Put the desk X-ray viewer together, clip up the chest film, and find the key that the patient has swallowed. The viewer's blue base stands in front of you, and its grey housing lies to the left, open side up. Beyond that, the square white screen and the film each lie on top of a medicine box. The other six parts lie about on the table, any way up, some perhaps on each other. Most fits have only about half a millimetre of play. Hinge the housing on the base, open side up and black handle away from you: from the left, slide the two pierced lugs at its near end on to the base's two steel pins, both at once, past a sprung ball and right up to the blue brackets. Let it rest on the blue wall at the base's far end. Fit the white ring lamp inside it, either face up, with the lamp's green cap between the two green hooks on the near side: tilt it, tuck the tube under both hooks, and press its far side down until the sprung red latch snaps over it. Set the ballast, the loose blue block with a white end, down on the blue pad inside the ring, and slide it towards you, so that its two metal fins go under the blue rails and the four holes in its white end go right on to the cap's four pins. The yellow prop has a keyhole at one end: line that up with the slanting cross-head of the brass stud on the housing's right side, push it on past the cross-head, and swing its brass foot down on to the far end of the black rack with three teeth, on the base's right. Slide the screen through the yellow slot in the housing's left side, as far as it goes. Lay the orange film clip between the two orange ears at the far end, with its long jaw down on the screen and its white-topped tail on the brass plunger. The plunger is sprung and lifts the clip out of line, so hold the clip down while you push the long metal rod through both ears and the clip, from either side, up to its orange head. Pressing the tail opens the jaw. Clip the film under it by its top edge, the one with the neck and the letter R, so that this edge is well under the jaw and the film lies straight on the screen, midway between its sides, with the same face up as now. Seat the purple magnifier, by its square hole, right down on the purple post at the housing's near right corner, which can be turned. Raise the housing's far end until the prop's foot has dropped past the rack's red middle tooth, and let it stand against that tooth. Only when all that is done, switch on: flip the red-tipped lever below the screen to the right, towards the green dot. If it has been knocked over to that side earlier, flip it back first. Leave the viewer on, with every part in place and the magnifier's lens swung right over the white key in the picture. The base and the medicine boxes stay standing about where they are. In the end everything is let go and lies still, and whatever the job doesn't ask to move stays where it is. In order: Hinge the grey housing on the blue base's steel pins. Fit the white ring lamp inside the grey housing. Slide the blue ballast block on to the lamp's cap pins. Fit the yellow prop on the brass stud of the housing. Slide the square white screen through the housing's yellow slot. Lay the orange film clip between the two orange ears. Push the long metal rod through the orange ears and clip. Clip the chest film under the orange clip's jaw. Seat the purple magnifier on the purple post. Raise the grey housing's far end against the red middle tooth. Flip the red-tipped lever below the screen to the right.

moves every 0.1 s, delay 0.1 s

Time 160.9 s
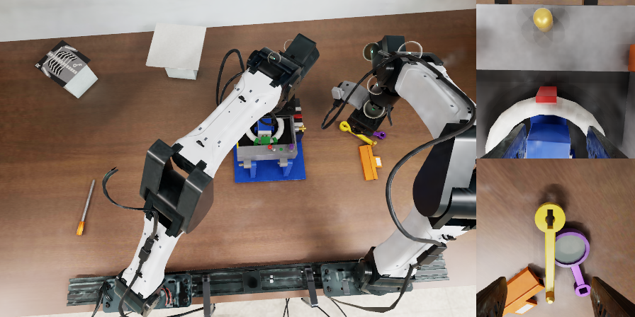C572 R578682333505600503561495579055 L515670336499597526600500504041

L499499503
hold
hold
L500503501500500500477
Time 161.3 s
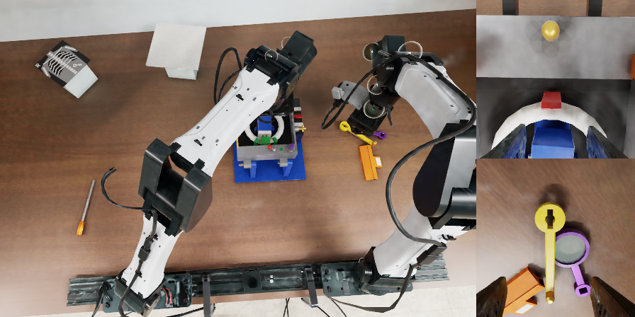C572 R578682333505600503561495579055 L515670337499596527600500504041

L499506501500500500477
L499509501500500501490
L497512498
L495513496498500502500
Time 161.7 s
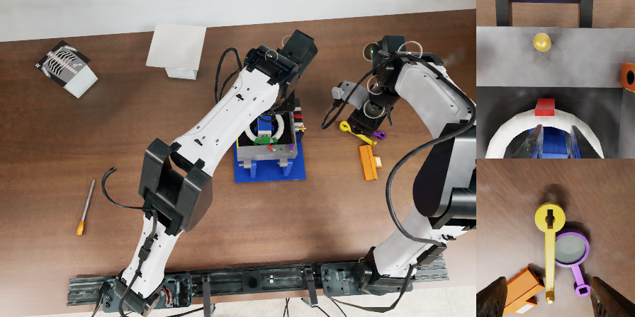C572 R578682333505600503561495579055 L516670339501596529600498504018

L494513494497500503500
L493511494497500503500
L494509494497500503500
L494509494497499503500
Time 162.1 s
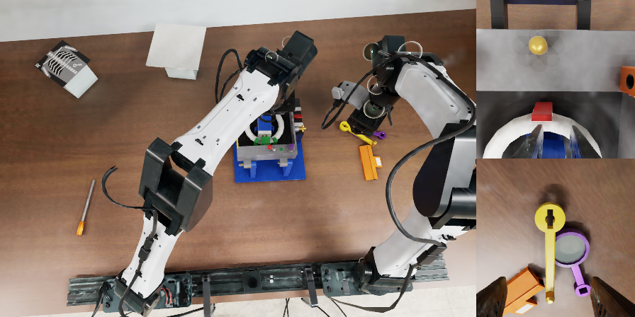C572 R578682333505600503561495579055 L516671339501596530600498503018

L494509494497499503500
L494509494497499503500
L495507496498499502500
L497503498
L498501500
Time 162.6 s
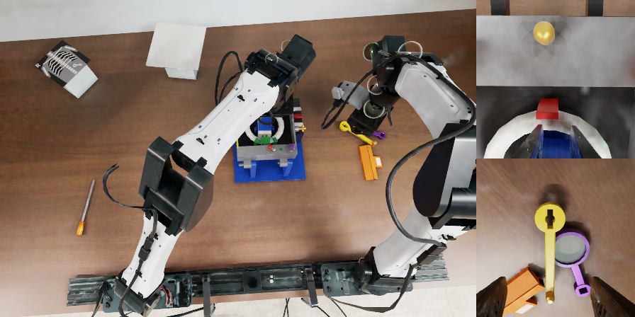C572 R578682333505600503561495579055 L515673338500596527600500503018

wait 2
L500493496502499500500
L501486491504498499500
L500486488504498499500
L501486487503498499500
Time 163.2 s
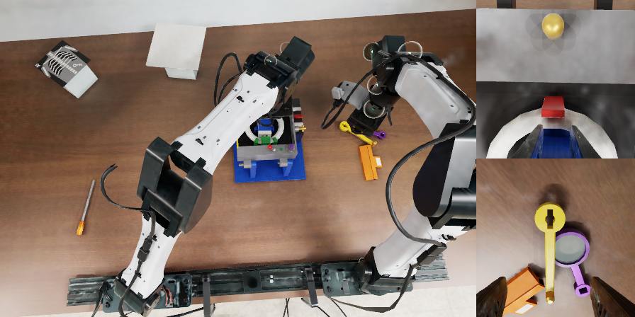C572 R578682333505600503561495579055 L514673337498596527600500505018

L503488492503499498500
L505490495502500498500
L505493495
L504495496500502499500
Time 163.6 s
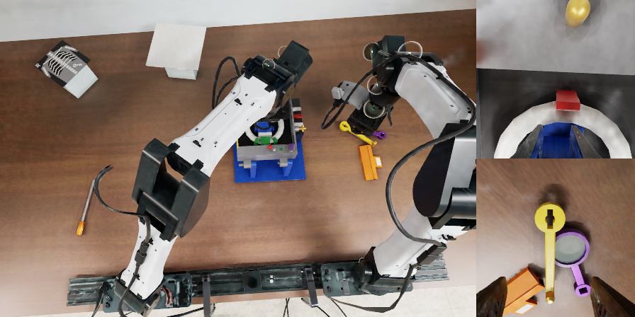C572 R578682333505600503561495579055 L512674336497596528600501507018

L503498496
L504497496
L505498495
L505497495
L505497495
L505497495
L505497495
L503497496
L503497496
L503498496
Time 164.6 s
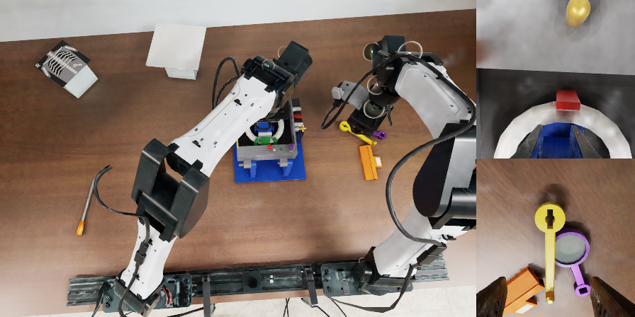C572 R578682333505600503561495579055 L512674336497596528600501507018

L503498496
R505510496499499501500 L503490503498502500500
R510518493498499502500 L503484508498503500500
R511520490497499502500 L506482514499503498500
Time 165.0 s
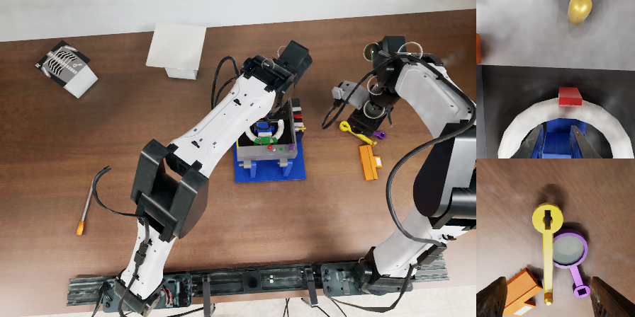C572 R579684333505600504562494578055 L512672335496596526600503506018

R507520491497498502500 L508486519501502497500
R501519494497497502500 L506487517502501497500
R499519494497497503500 L506486517503500496500
R499519495497498503500 L505486517503500496500
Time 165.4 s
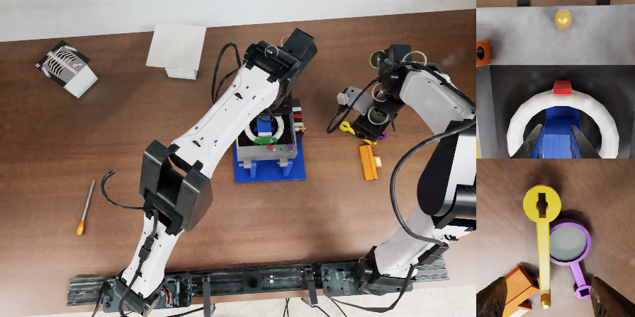C572 R582687331505600504562494578055 L513667336496597524600503502018

R499519494496498503500 L504488516503499497500
R497518494496498503500 L502492515502499497500
R496517494496498503500 L502494512502498498500
R496516493495498503500 L502494510502497498500
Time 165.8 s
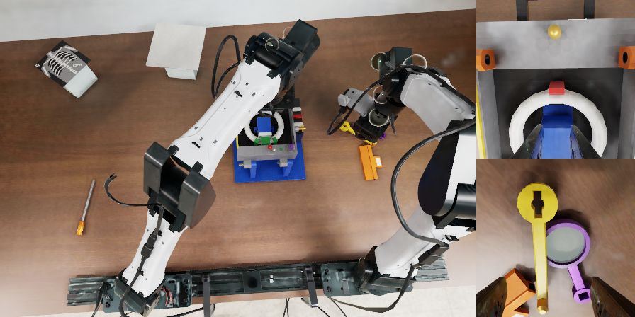C572 R583689331505600505562493578055 L514663336497597525600502501018

R496514494495498503500 L502493509503497498500
R496514495495498502500 L503495509503497497500
R497514495495498502500 L502496510503497497500
R497513495496498502500 L501496510503497498500
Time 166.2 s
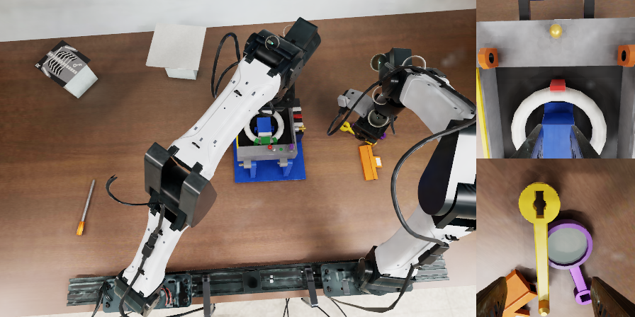C572 R582690331505600504562494578055 L514662336497597524600503501018

R497510496497498502500 L501496510503497498500
R498505497 L501496510503497497500
R498503498 L501496510503497498500
R499503498 L502497509503497498500
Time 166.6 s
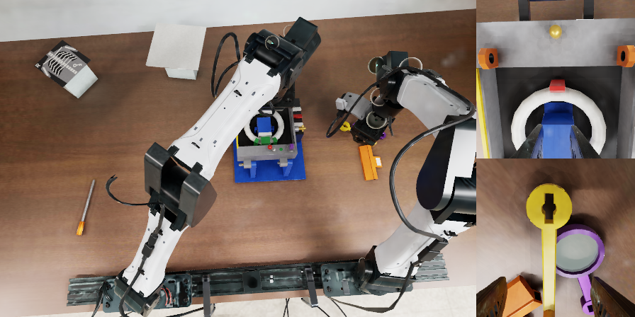C572 R582692330503600502561497579055 L514662336497597525600503501018

R500502499 L501498508502497498500
L499502505
L499503504
L498501503
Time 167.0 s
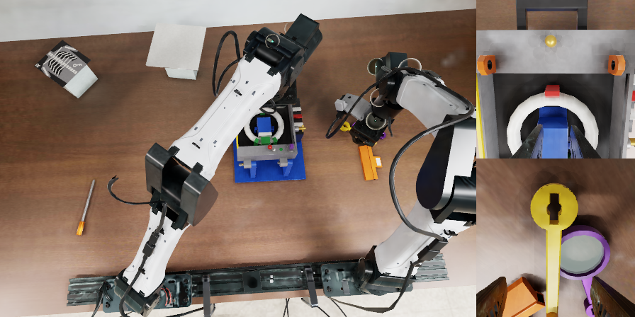C572 R582693330503600501561498579055 L515661338499596526600501503018

L498500502
L499499501
hold
hold
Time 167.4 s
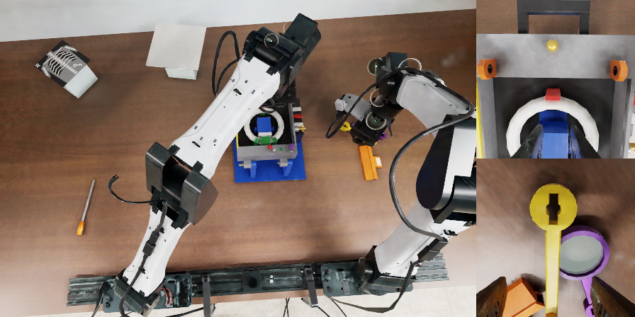C572 R582693330503600501561498579055 L515661339499596527600500504018

hold
R500503500
R500506500
R499507499
R499505499
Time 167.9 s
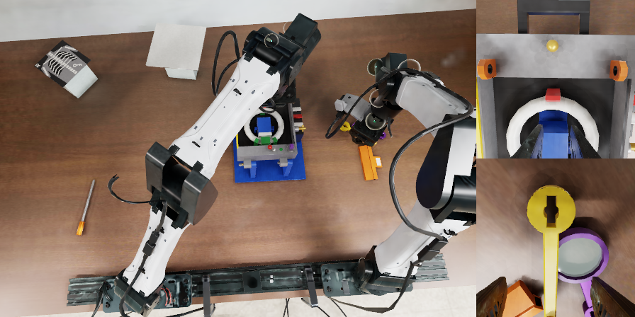C572 R582694330503600501561497579055 L515661339499596527600500504018

hold
hold
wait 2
R500502501
R500505501
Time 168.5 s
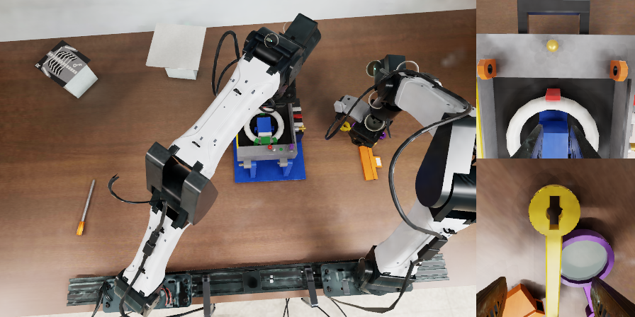C572 R582695330503600501561498579055 L515661339499596527600500504018

R500505500
R500503498
R500501498 L500498500
L500498500
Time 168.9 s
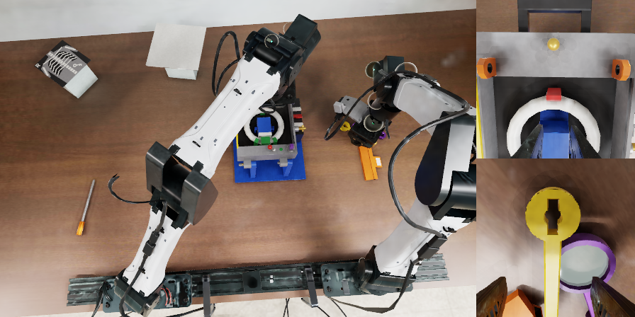C572 R582696330503600501561498579055 L514662338498596526600500504018

L500498500
L500498500
L500498500
L500498500
hold
hold
L500498500
L500498500
hold
L500498500
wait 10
R500500501500500501460
R500500501500500501460
R500500501500500500467
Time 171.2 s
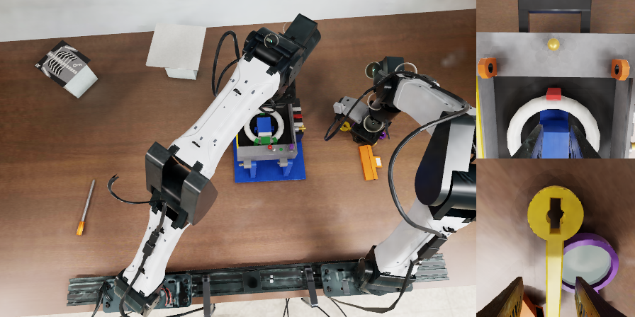C572 R582696330503600501561498579025 L514661338499596527600500504018

R500500501500500500485
R500500501500500501492
R500500501500500500492
R500500501500500500492
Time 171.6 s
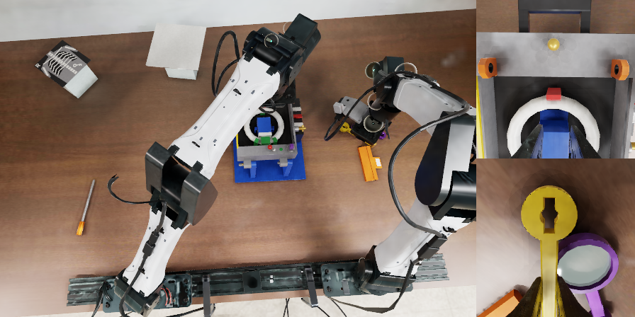C572 R582696330503600501561498579009 L514661338499596527600500504018

R500477507503500500492
R501454513506500500492
R501442515508500499492
R502437516510500499492
R501457509508500499492
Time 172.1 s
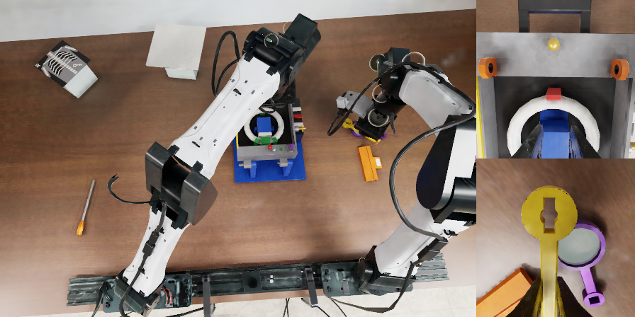C572 R582688330502600499561499579009 L514661338499596527600500504018

R500478505505500500492
R500493500
R500496498500500500492
R499499496
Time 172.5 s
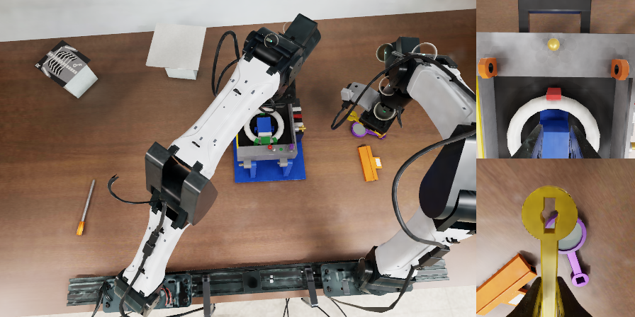C572 R582682331503600503561496579009 L514661338499596527600500504018

R499501495499500500492
R499503494498500500492
R499502494
R499502495
R499502496
R499501496
R499502495
R499501496
R499501496
R499500498
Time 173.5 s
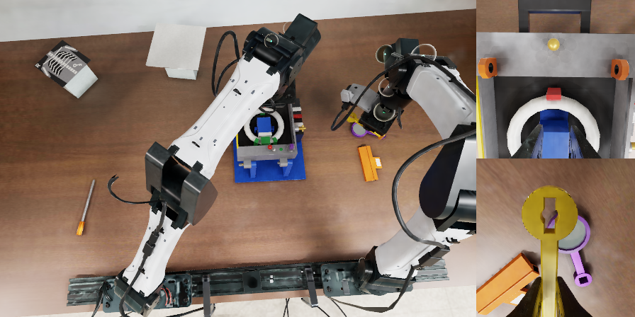C572 R582682330503600502561497579009 L514661338499596527600500504018

hold
hold
hold
R506500502505498499492 L487498494500499500500
R512501504509496497492 L473495488500497500500
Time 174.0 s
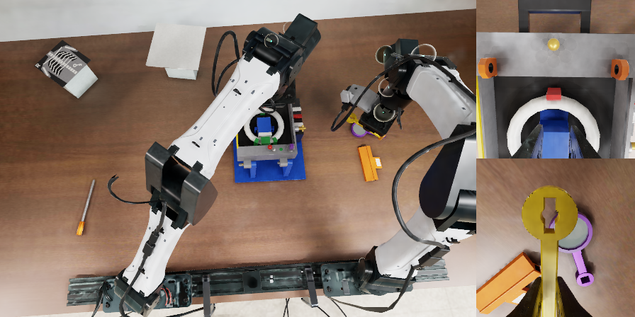C572 R582683330503600501561498579009 L514661338499596527600500504018

R516498506512494496492 L462491484500496500500
R514490506511495496492 L471491490501497500500
R515487508512494495492 L472494490501497500500
R517489509514493495492 L470500487500498501500
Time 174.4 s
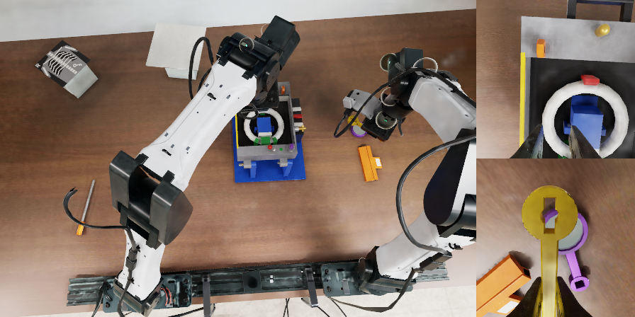C572 R585686330504600509558490581009 L505657334499596528600499509018

R520491509515493494492 L461501483498497502500
R516490505510494495492 L471499489
R515490506510494495492 L473497490500498500500
R517490509513493494492 L471500487500499500500
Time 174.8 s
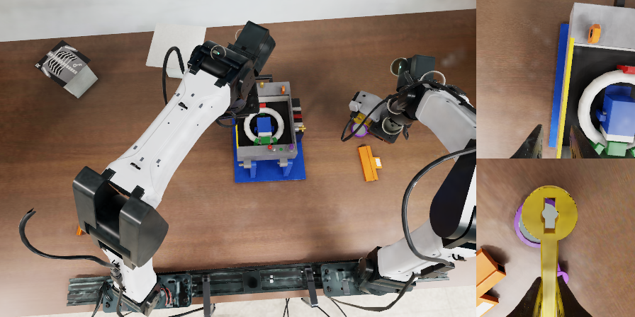C572 R589686332506598520555480581009 L495656329497596528599499513018

R520490509515493493492 L463500483499498501500
R514489505511494495492 L474499489
R513489506511493495492 L475499489500499500500
R514489509513493495492 L472501486499499501500
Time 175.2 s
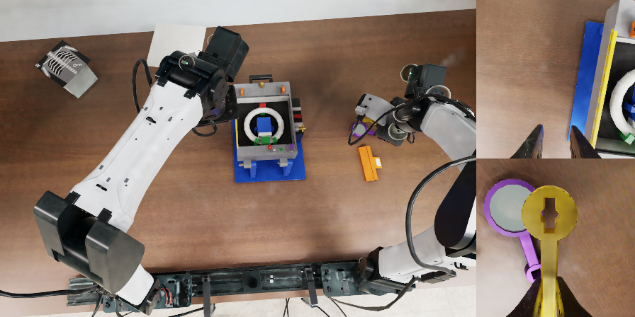C572 R594687333510594533549467581009 L484653325496595529599499517018

R517490510515492495492 L463501482498498501500
R511490506510494497492 L475500489
R510490506510493497492 L475500489499499500500
R511488510513492496492 L472503486498499500500
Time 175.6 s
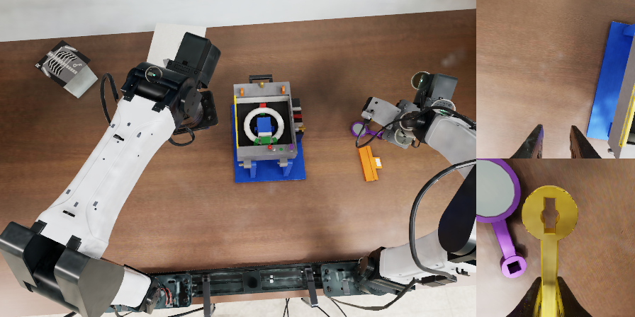C572 R599687335512590543544456579009 L473650320495595531598499521018

R515488511516492495492 L464502482498498500500
R510489507511493496492 L477501488
R509490506511493496492 L479501488499501499500
R511488509513492495492 L475504485498501500500
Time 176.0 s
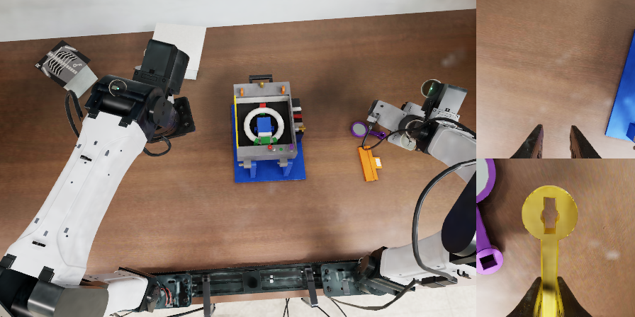C572 R603687337513583554538446575009 L463648316493595532597499525018

R515489510515492495492 L466503482498499500500
R509490506510493496492 L478502488
R508493506510492497492 L479502488498501499500
R509494508512492496492 L475504485496501499500
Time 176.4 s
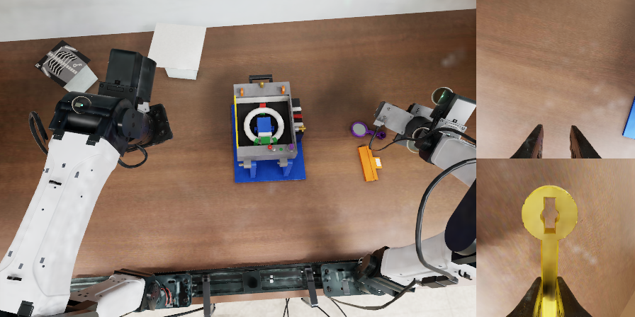C572 R608686339513575565532435569009 L453646311491594534596499529018

R514495509514492496492 L467503482496499499500
R507502504507493498492 L479503487497501499500
R505506503506492498492 L480504487497502499500
R508502506510492497492 L476505485497502499500
